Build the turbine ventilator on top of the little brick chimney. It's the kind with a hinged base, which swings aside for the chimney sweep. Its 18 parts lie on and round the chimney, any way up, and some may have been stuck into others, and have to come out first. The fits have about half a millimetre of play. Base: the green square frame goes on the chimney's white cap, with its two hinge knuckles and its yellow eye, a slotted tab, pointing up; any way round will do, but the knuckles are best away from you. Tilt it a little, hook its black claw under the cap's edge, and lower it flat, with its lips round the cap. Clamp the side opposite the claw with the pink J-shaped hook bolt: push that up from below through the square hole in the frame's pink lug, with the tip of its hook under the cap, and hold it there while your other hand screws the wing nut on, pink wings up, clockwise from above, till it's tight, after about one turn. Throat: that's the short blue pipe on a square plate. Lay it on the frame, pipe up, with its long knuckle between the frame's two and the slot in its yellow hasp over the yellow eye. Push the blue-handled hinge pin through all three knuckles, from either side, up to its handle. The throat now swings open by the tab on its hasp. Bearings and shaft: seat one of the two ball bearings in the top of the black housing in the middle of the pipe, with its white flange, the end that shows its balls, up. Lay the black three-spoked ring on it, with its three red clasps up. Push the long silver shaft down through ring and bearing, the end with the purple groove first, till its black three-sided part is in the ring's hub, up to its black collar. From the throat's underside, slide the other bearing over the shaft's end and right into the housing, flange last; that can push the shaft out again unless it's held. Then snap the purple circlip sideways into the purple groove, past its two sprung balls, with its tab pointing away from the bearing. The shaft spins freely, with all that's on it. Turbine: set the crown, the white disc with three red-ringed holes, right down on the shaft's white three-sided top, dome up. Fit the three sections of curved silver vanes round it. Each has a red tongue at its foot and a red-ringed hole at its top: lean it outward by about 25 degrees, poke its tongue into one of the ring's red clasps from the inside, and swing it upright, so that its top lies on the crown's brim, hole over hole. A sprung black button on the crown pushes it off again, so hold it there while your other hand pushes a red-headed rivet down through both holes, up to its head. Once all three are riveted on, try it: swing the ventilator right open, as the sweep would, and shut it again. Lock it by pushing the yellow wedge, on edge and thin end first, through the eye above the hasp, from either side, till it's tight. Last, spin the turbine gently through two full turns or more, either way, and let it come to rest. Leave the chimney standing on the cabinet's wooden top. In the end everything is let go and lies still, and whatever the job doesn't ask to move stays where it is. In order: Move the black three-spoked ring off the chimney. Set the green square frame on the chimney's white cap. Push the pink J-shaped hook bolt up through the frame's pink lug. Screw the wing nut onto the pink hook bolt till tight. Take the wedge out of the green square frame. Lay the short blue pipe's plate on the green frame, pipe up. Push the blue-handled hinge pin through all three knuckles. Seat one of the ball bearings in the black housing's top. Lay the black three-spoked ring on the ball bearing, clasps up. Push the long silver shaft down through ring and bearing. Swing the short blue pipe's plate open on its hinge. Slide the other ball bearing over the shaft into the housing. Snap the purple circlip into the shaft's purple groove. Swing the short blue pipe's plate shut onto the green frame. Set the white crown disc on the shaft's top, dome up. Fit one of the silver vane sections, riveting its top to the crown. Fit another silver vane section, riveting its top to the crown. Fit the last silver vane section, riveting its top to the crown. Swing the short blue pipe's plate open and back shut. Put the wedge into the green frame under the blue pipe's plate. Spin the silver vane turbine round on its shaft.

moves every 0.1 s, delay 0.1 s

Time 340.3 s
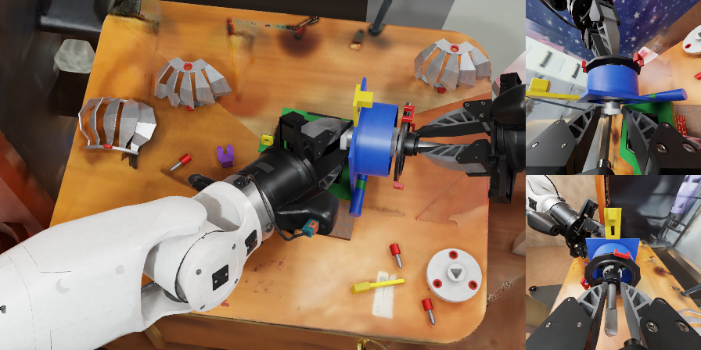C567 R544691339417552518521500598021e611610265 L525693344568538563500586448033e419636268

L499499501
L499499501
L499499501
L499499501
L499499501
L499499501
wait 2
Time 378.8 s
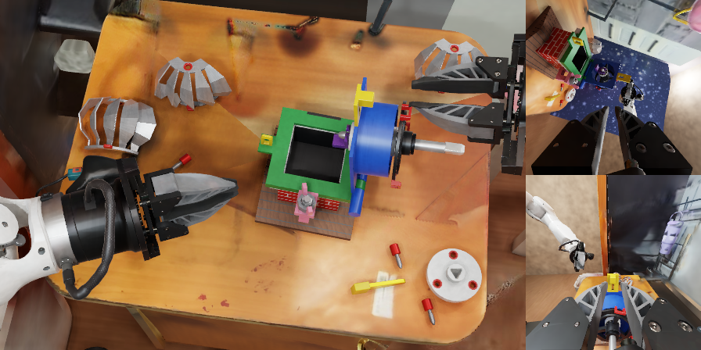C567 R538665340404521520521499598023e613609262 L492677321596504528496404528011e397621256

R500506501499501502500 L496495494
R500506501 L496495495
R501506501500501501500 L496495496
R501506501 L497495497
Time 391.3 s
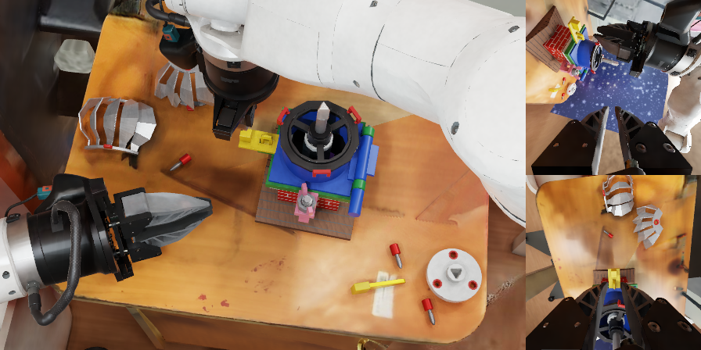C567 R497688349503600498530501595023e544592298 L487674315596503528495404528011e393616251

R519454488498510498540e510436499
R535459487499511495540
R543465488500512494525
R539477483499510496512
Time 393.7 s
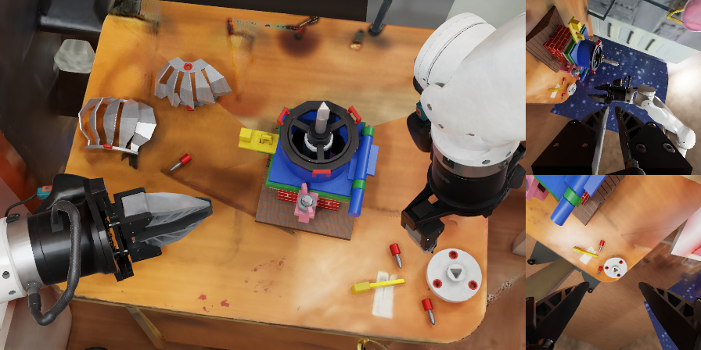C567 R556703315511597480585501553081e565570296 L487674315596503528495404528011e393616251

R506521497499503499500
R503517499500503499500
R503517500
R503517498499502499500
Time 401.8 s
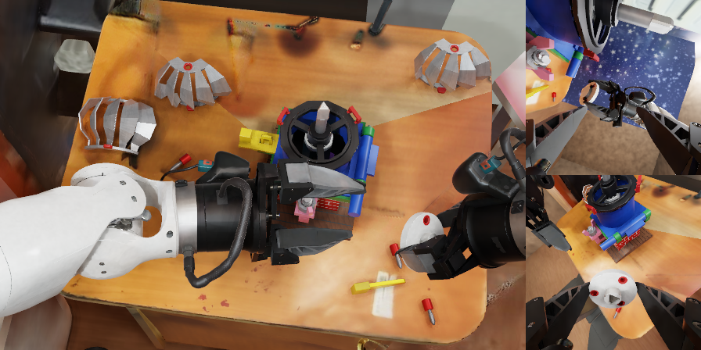C567 R544703315448583519569528567068e596575284 L525684317599508507506404529081e415630271

R491489502506498509490
R492488501506497510490
R495493501504499506490e510505492
R496494501504499505490e511506492
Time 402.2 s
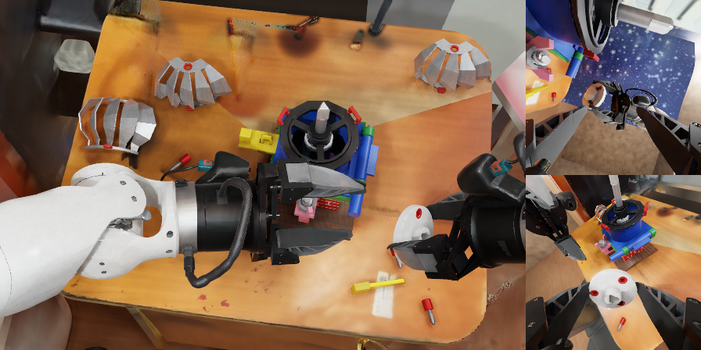C567 R541699315438575524564530571068e600576281 L525684317599508508506404529081e415630271

R492490502506498508490
R492490501506498509490
R495494501504499506490
R495494502504499505490
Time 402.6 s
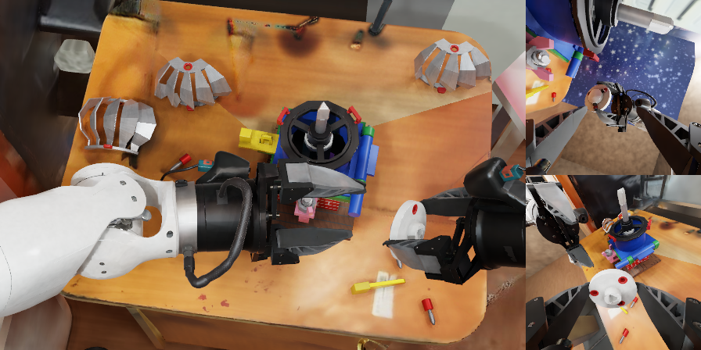C567 R538695316430566528559531575068e604579278 L525684317599508508506404529081e415630271

R494492502505498507490
R495493502504498507490
R496494502504498506490
R496495502504499505490
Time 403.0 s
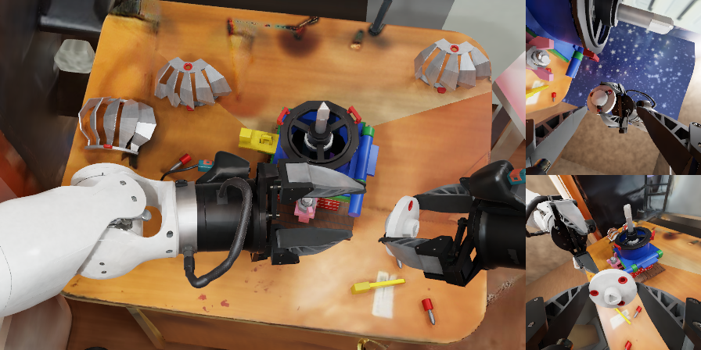C567 R536692316423557530553531579068e605581277 L525684317599508508506404529081e415630271

R497496501503499504490
R496495501503499505490
R496495502504499505490
R497497501503499504490
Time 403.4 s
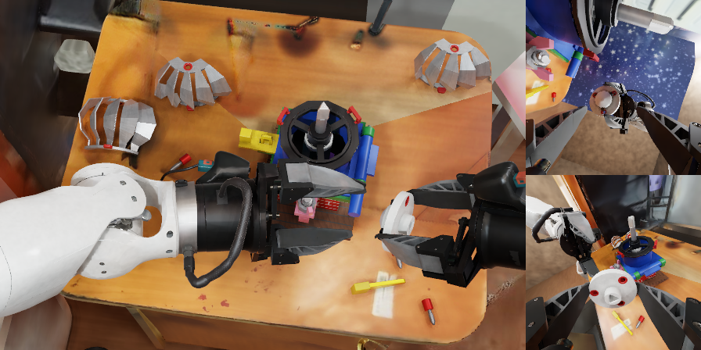C567 R535690317419550532550531581068e606584276 L525684317599508508506404529081e415630271

R498497501503499504490
R498496501503499504490
R498497501502499503490
R498498501
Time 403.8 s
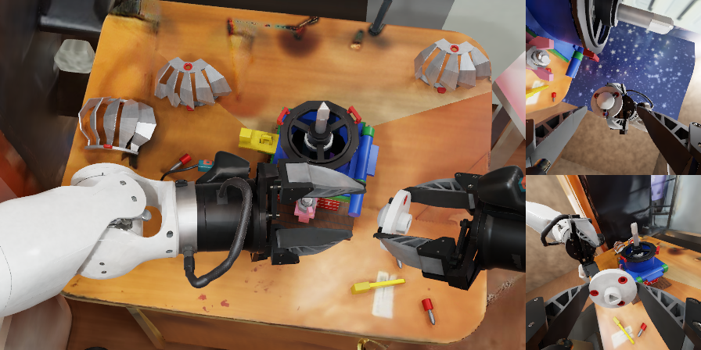C567 R534689317416544532548530583068e607586276 L525684317599508508506404529081e415630271

R498497501502499503490
R497496501503499504490
R498497501503499504490
R497497501503499504490e506510493
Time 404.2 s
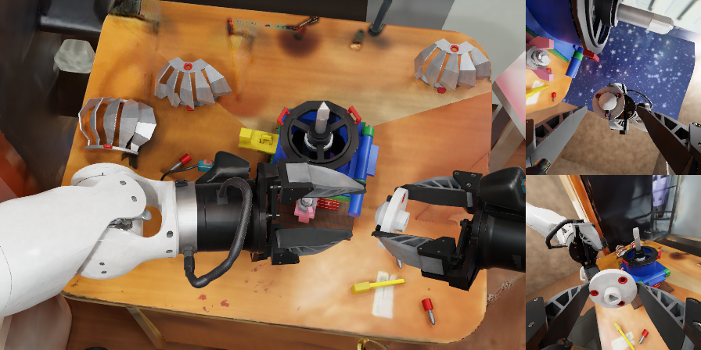C567 R533687317414539532545530584068e608588275 L525684317599508508506404529081e415630271

R498497502503499504490e507511492
R498496502503499504490
R498497502504499504490
R498498501503499503490
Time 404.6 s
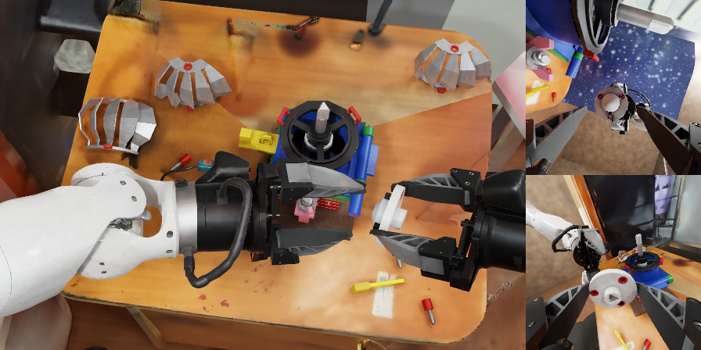C567 R532686317412533532542529586068e609591273 L525684317599508508506404529081e415630271

Re504505495
Re504503495
hold
hold
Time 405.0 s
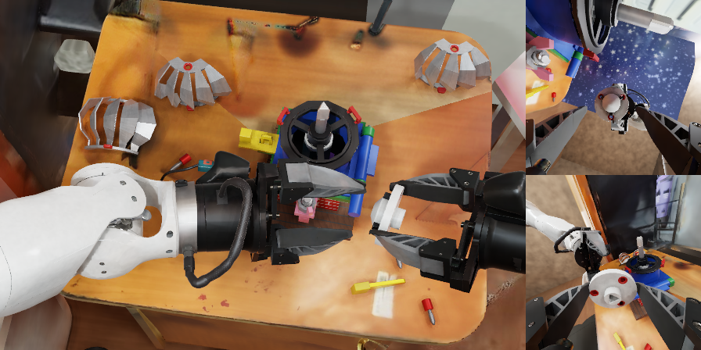C567 R532686317411531532541528587068e610593272 L525684317599508508506404529081e416630271

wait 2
L504500500
L507501501
L508501500
L507502500
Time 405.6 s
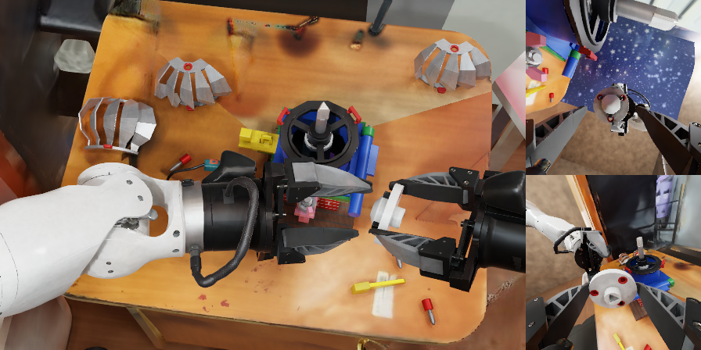C567 R532686317411531532541528587068e610593272 L527684317599508508505404528081e417631272

L506501500
L506501500
L505502500
L504502500
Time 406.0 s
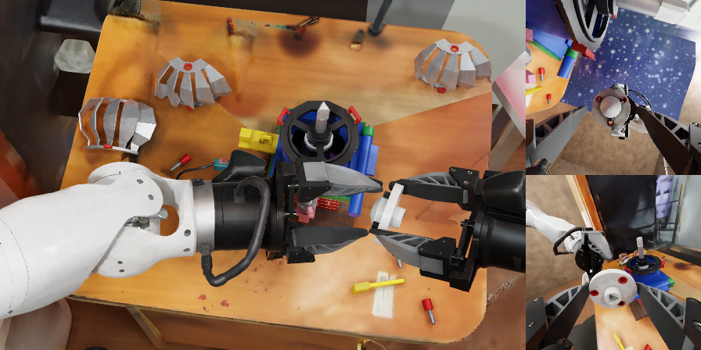C567 R532686317411531532541528587068e610593272 L530684317599508507505404528081e418631272

L503502500
L504501500
L504501499
L503501500
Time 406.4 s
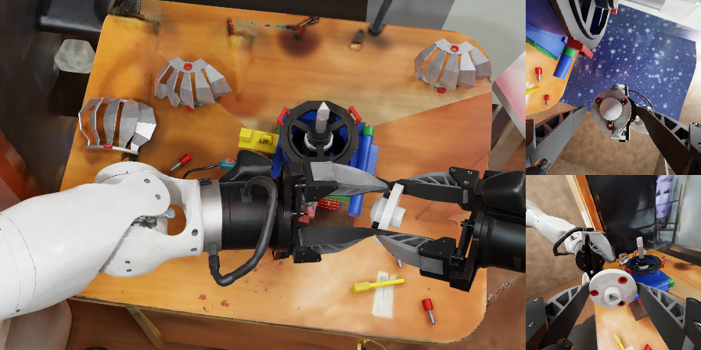C567 R532686317411531532541528587068e610593272 L531685317599508507506404528081e419632273

L503502500
L504501500
L504501500
L503501500
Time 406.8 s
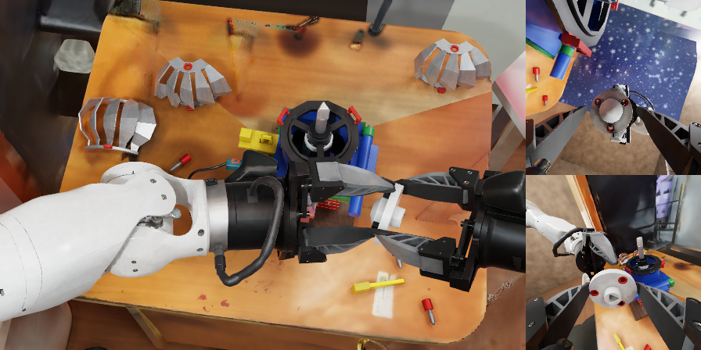C567 R532686317411531532541528587068e610593272 L533685317599508507506404528081e420632273

L503501500
L502501500
L502501500
L502501500
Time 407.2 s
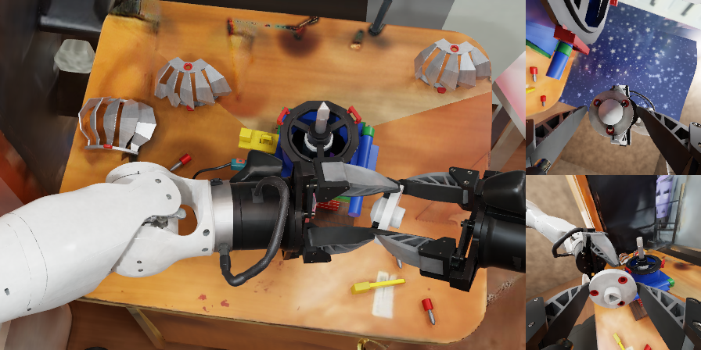C567 R532686317411531532541528587068e610593272 L534685317599508507506404528081e421632273

L502501500
hold
L500501500500499500493
L500500500500499500493
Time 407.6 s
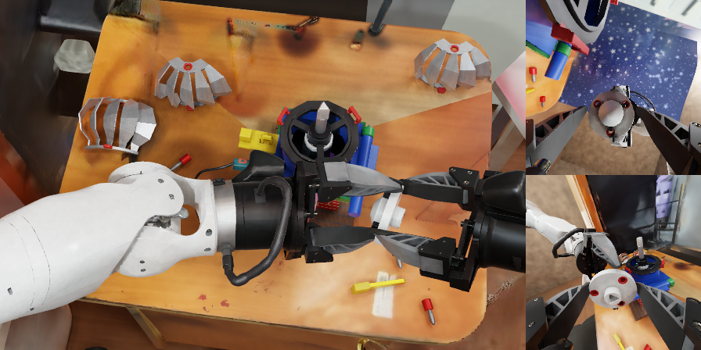C567 R532686317411531532541528587068e610593272 L535685318599508508506404528078e421632273

L500500499500500500486
L499500500500500500486
L499500500500500500486
L500500500500500500486
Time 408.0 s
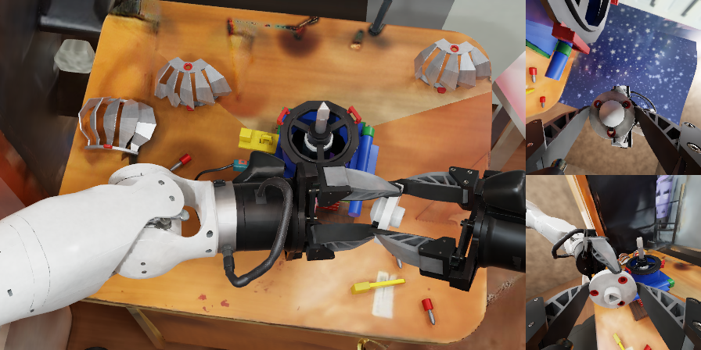C567 R532686317411531532541528587068e610593272 L535685317599508508506404528068e421633273

L500500500500500500493
L499500500500500500493
L499500500500500500493
hold
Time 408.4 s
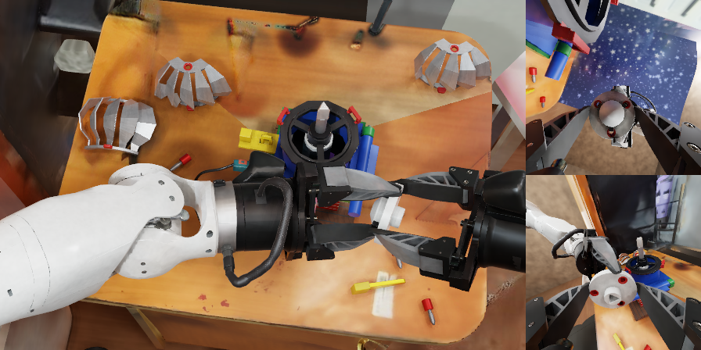C567 R532686317411531532541528587068e610593272 L535685317599508508506404528068e421633273

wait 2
R500500500499500500515
R500500500499500500515
R500500500500501500512
hold
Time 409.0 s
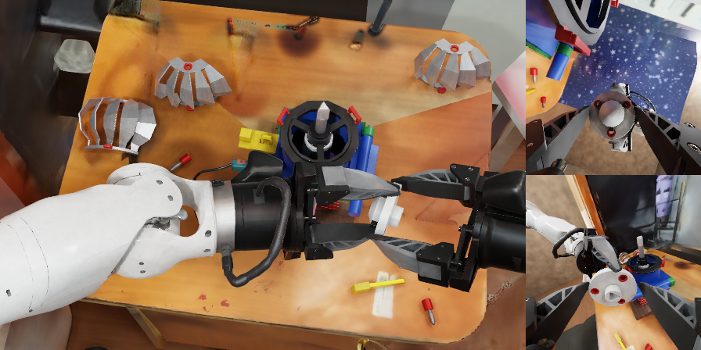C567 R532686317411532532541528586081e610593272 L534685318599508508506404528068e421633273

hold
hold
hold
R505497498
R511495497
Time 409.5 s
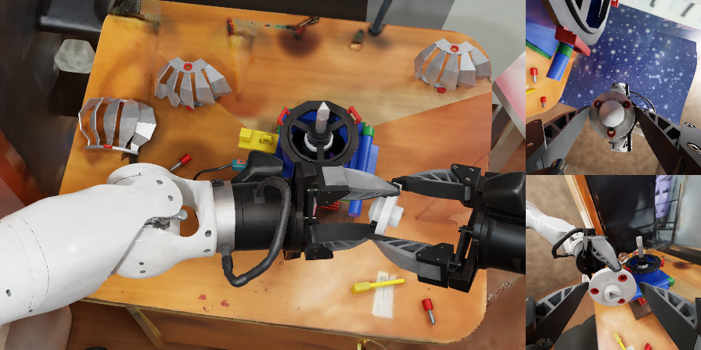C567 R533686317411531533542528586081e610593272 L534685318599508508506404528068e421633273

R507497498
R507497498
R510496496e511500485
R513495495e512500482
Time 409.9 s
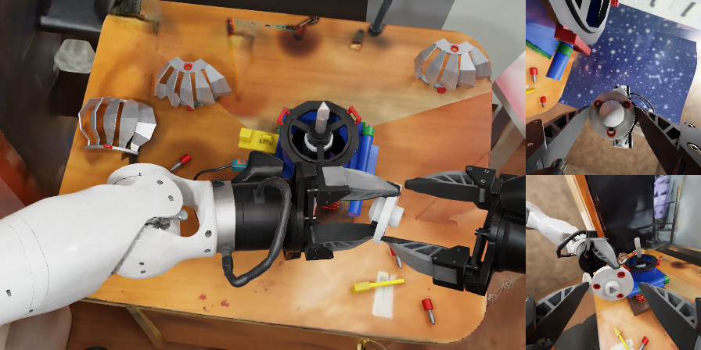C567 R536685316411532533542528586081e612592269 L534685318599508508506404528068e421633273

R512494496
R510495497
R505498499 L499495502502500504490
L498490504503499509490
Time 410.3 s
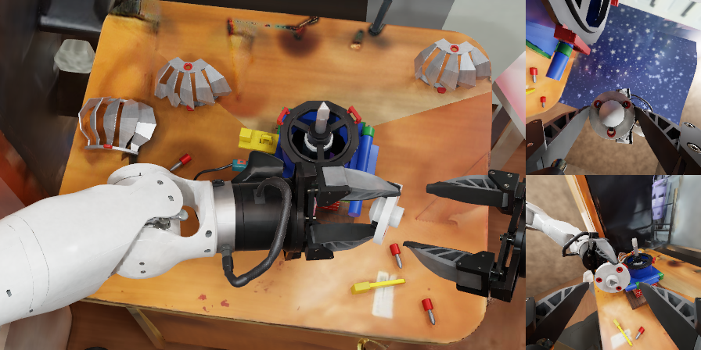C567 R541683314411531533542528586081e616591264 L534686317599511508508404527068e420631273

L497484507504499510490
L499486503503500506490
Re503503495 L498487505503500507490
Re503503495 L496489506504499510490
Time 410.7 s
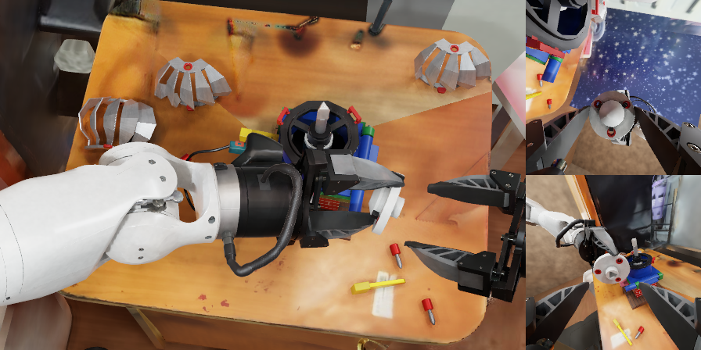C567 R541683314411532533542528586081e616591263 L533681319597524510521405523068e415626274

L496485508505499510490
L498490503502500506490
L498490505503500507490
L495492508504499511490
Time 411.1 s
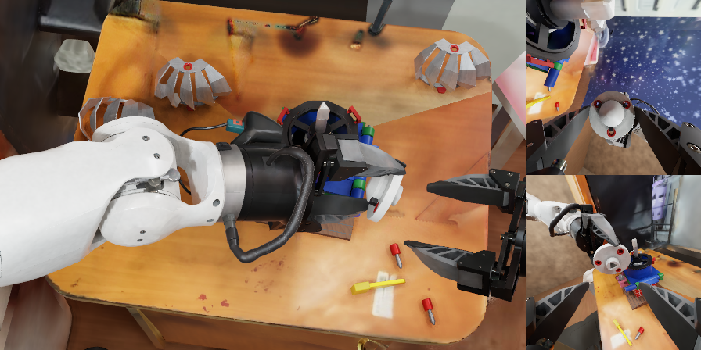C567 R541683314411531533542528586081e617592262 L532678321593534512531407519068e413621275

L496487509505499510490
L495488508505499511490
L494489509505499512490
L495489509504499510490
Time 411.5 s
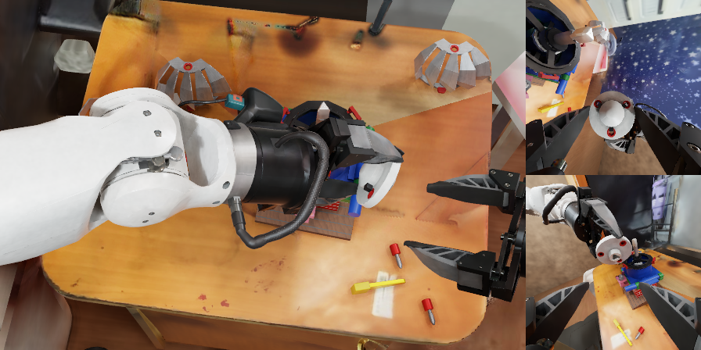C567 R541683314411531533542528586081e617592262 L530674324586548516547413514068e411615278

L495490510504499511490
L494491511505499513490
L497491509504500510490
L496493509504499510490
